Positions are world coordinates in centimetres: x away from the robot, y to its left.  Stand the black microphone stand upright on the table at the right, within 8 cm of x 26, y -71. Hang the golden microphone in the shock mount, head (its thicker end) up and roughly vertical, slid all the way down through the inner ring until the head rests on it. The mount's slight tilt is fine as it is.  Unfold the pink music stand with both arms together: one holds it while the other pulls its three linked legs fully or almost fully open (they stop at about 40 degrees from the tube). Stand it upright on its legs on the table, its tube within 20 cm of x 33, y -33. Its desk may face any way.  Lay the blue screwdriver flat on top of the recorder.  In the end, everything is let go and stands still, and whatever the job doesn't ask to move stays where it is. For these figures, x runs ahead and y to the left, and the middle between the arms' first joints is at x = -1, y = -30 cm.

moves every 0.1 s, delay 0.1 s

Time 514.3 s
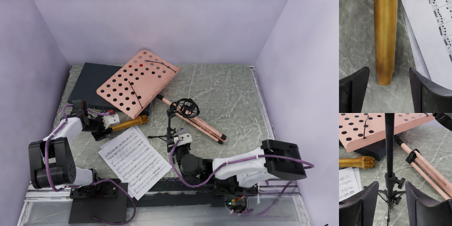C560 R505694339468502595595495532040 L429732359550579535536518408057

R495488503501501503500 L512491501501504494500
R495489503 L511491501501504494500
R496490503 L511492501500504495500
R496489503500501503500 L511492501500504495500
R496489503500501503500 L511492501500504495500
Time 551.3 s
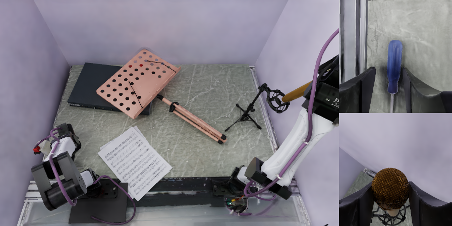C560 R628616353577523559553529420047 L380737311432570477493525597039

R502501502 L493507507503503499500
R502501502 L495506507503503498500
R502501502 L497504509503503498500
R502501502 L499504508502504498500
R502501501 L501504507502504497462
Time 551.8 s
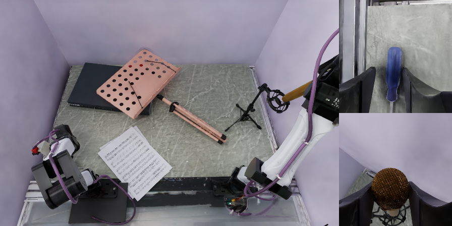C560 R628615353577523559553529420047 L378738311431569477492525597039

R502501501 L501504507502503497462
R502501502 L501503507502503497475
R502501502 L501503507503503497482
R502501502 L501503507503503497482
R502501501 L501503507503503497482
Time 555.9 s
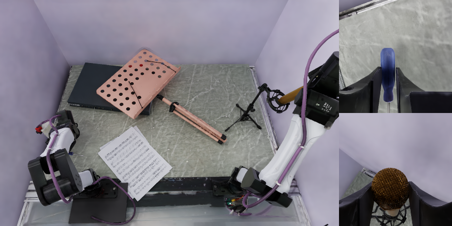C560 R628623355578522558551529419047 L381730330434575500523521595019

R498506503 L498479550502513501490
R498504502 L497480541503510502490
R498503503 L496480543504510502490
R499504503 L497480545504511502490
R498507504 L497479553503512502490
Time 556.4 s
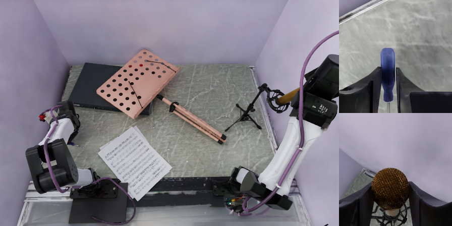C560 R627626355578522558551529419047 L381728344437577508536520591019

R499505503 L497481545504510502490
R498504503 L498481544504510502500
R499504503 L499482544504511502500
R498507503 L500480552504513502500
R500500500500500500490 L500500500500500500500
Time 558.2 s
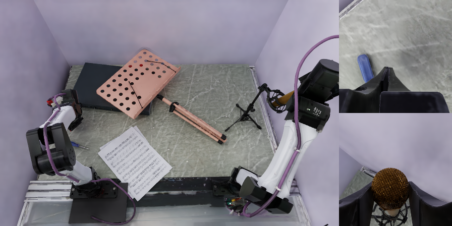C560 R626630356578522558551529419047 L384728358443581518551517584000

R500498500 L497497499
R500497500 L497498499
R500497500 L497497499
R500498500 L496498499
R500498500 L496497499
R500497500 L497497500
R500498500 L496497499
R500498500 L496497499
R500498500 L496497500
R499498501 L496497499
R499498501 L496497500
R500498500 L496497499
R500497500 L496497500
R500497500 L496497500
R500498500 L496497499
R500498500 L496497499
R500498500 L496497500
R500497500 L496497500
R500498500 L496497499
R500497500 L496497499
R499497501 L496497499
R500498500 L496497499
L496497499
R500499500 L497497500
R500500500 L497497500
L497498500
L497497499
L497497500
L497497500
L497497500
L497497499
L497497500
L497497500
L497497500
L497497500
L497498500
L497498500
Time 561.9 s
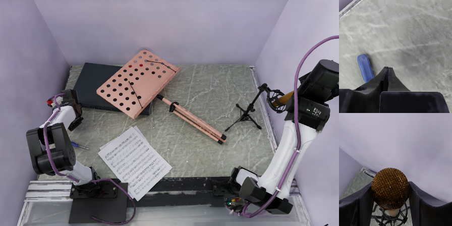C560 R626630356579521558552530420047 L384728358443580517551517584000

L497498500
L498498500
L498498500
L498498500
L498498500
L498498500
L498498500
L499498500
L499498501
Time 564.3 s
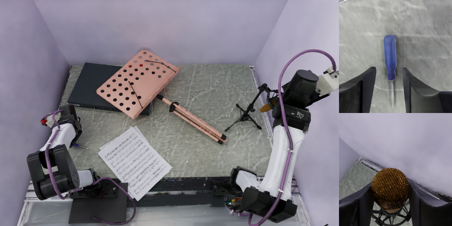C560 R621651362576526560554527420047 L385732341441579514531507595038

R499514503506505498490 L498513504505498498500
R497517502505504498490 L498515505505499498500
R499509500504504499490 L500515503503500497500
R500506500503504499490 L501516503502501497500
R500504500504503499490 L500515504502501497500
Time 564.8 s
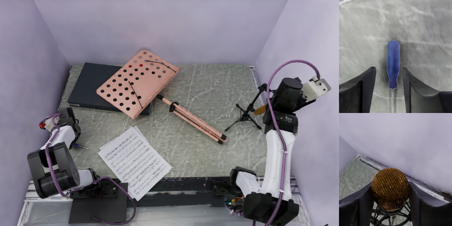C560 R619658364577524560553528420047 L382734342440578515528503596038

R499508500503503499490 L500517504501502497500
R498509499 L500517503501502497500
R499504499502502500490 L502513503501503497500
R500502498 L502512503501503497500
R500503498 L501512503501503497500
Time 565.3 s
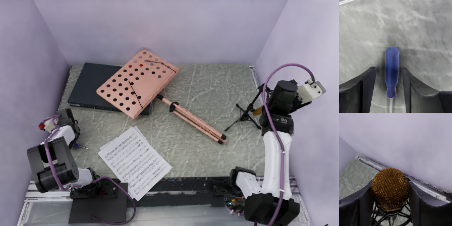C560 R619662365577523560553528420047 L381737343440578515527502596038

R499506499 L501515502500503497500
R499505499 L502514501500503497500
R499506498499502501490 L504511501500503497500
R499506498 L505508501501503497500
R499506498499502501526 L506507501501503497462
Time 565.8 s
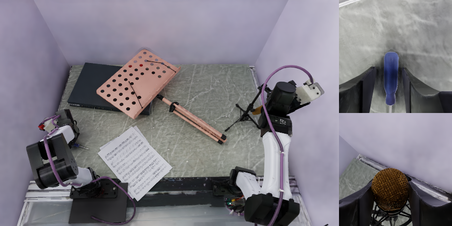C560 R618663365577522560553529421047 L379739343440578515527502596038

R500506498499502501526 L506507500500502497462
R500505497499501501525 L506507499500502497475
R501504497 L506507499500502497481
R500504497 L506507499500502497481
R500504497 L506507499500502497481
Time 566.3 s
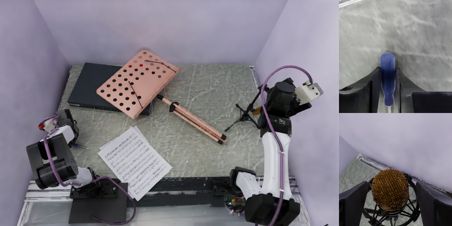C560 R618663365577522560553530421071 L379739343440578515527502596020

R499504498 L506507499500502497490
R500504497 L506507499500502497490
R500504497 L506507499500502497490
R500504497 L506507499499502497490
R500504497 L506507498499502497490
R500503497 L506507498499502497490
R500503497 L505507497
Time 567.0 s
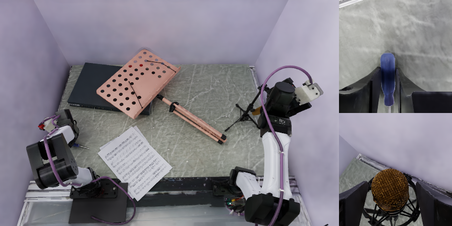C560 R618663365577522560553530421071 L379739344440578516528502596020

R500503497 L505507497
R499503498 L505507497
R500503498 L506507496498501497490
R499503498 L506507496499501497490
R500503497 L506507496498501497490
R500503497 L506507496498501497490
R500503497 L506507496498501497490
R500503497 L506507496498501497490
R499503498 L506507496498501497490
R500503497 L506507496498501497490
R500503497 L506507496498501497490
R500503497 L506506496498501497490
R500503497 L506506496498501497490
R499503498 L506506496498501497490
R500503497 L506506496498501497490
R500503497 L506507496498501497490
R500503497 L506506496498501497490
R500503497 L506506496498501497490
R499503498 L506506496498501497490
R488500488 L506497497498502498490
R476497480 L507488499498504499490
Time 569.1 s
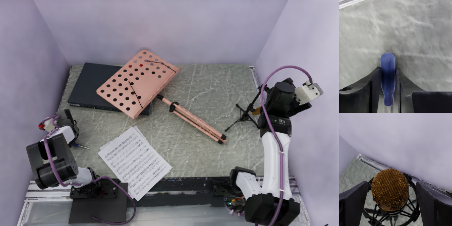C560 R618663365577522560553530421071 L379739344439578517528501596020

R471495473 L508483499497505499490
R474496469496502500500 L509477512497510500490
R480498470493502499500 L508471530497514503490
R482497472492501498500 L506466544499517505490
R485495478491498497500 L503467552500516505490
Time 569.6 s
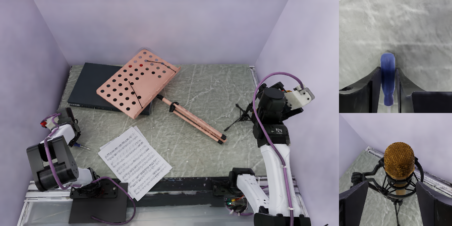C560 R604661359572521567560531426071 L383735348443580520539504592020

R487496483490495497500 L501473549500515503490
R489497487489493496500 L500476549499514502490
R492497489490494496500 L500479540500511502490
R487498494489491496500 L500478543501511502490
R484500498489489496500 L501478545501511502490
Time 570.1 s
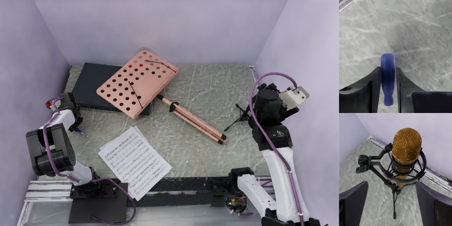C560 R599660357566525571567524429071 L383731363447580527553506585020

R479500502488486496500 L501476551501513501490
R483502503489488496500 L501478544502511501490
R482504506489487496500 L501478544502511501490
R480505508489487496500 L502479544501512501490
R476505511489485496500 L502478552501513501490
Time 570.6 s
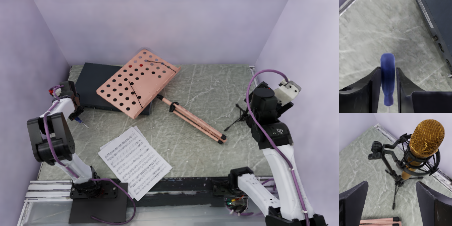C560 R591661360555530578577517439071 L383728378452582532562506578020

R480503509490487496500 L503479544502511502490
R480504510490487496493 L503479543502511502490
R479505511491486496493 L503479543502512501490
R475505513491484496494 L503478552502514501490
R480503511492487496500 L503479544503512501490
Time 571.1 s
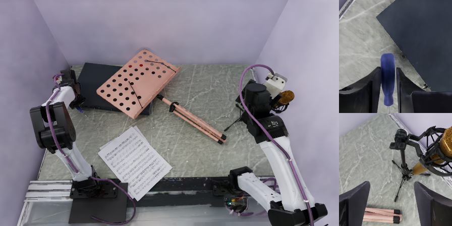C560 R583666365543537583587509451066 L383725394458582538572505569020

R478503513493486497495 L505480543503512501490
R476501515494485497500 L506481543502513501490
R472502518494483497500 L505479552503514501490
R476499515496486498500 L505481544503512502490
R474500516496486498500 L506483542503514501490
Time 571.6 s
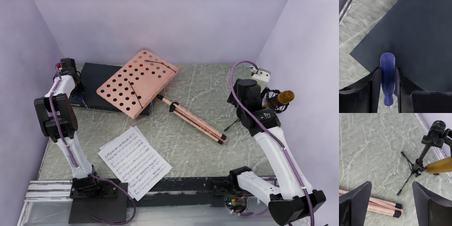C560 R574672371530545584594502466061 L382724410464582545580503559020

R472501517495485498500 L507484542503515501490
R468501519495483498500 L507483551504517501490
R464504522494481498492 L507489553504519501490
R461507523494479498492 L509495551503521500490
R464506520494481498494 L510498543502520500490
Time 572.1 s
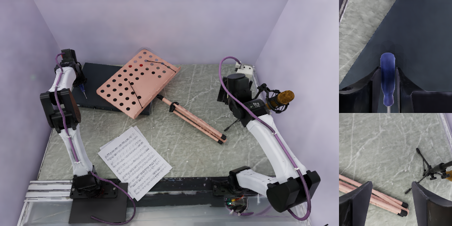C560 R563679378515554583599497484054 L382725426473582551589501545020

R463506519495480498495 L510500528502515500490
R461505519495480498495 L509500514502510501490
R463505517496481498500 L508496507503506501490
R461507517495480498495 L507498507503505501490
R460509516495479498495 L507501506503504500490
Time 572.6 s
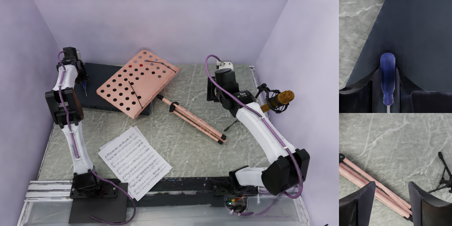C560 R550687384498563578600495506048 L383728433479581554594501535020

R462507515496480499500 L507503504502503500490
R460509515496480499495 L507504502
R459510514496479499495 L508506501
R460509513497480499500 L508506500
R460511512497479499500 L508506499499502499517
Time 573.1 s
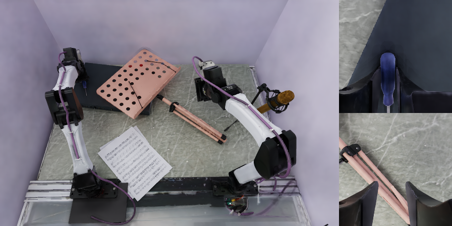C560 R536696389482570569596495529041 L382728434479579557594501534020

R459513511496479498500 L508506499498502499517
R461511511497480499500 L508507498498502499516
R460513511497479499500 L508504499
R460516510497479499500 L508504499
R462515510498479499500 L508504499
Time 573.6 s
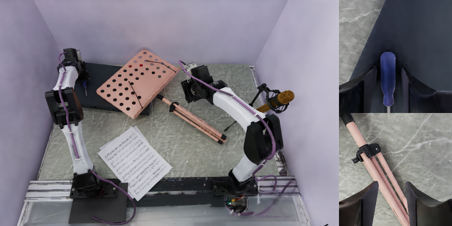C560 R524706392470576558587497550041 L382729434479580557594501534036

R461517510498478500500 L509492495499503499500
R462520510498478500500 L510480490499503499500
R464518510498479500500 L511471487499504500500
R465520511499478500500 L510460479501507500500
R466522511499478501500 L508448473505510501500
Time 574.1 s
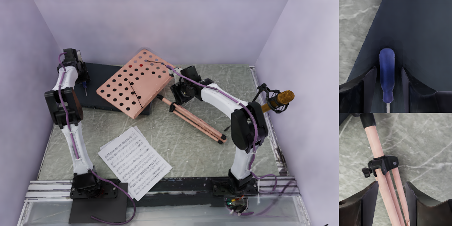C560 R512718395459579545573499568041 L384729431481582555595500532036

R467523512499478501500 L506436471509513502500
R474515510500483501500 L502436484511511503500
R484511504500488500500 L498434487514510504500
R491504498499492500500 L497441482514508504500
R496498496499495499500 L500449470512509504500
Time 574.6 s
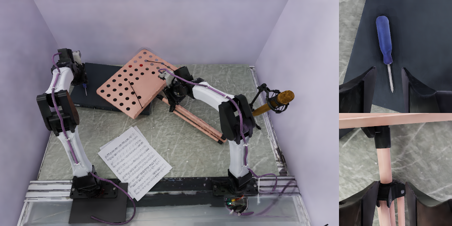C560 R504725398451578538561500579041 L388719419489581557598499520036

R497497497499496499500 L499451479512507504500
R498497497499497499500 L501446482514508505500
R498497497498497499500 L504447482515508505500
R498497497498497499500 L509453472513508504500
R498498497498497499500 L507457478512507504500
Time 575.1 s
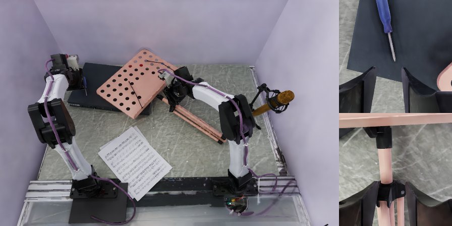C560 R504725398450578538560500580041 L391711405493579560599499512036

R498498497498498499500 L509456480514506504500
R498497497498498499500 L513460480514506504500
R498497497498498499500 L518464472512506504500
R498498497498498499500 L515465481512506504500
R498498497498498499500 L518464484513506504500
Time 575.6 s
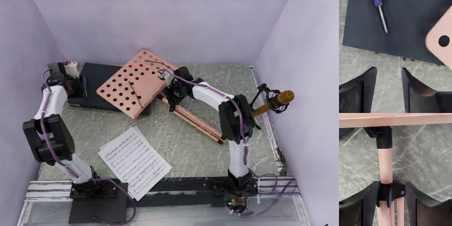C560 R504725398450578538560500580041 L396705392495576565600500507036

R498497497498498499500 L523468483513506504500
R498498497498498499500 L531474477511506503500
R498498497498498499500 L527473483511506503500
R498497497498498499500 L526471486512505503505
R498497497 L527475485512503503505
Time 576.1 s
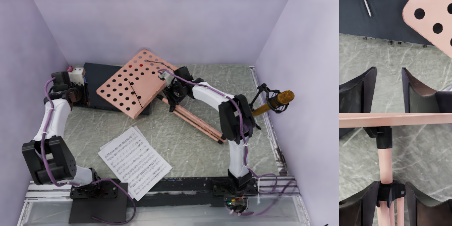C560 R504725398450578538560500580041 L406701383499572570600502500037

R498497497498498499500 L532480479511503503500
R498498497498498499500 L526479485511502502500
R498497497498498499500 L524477487512500502500
R498498497 L524479487512499501500
R498499497 L531484482511499501500
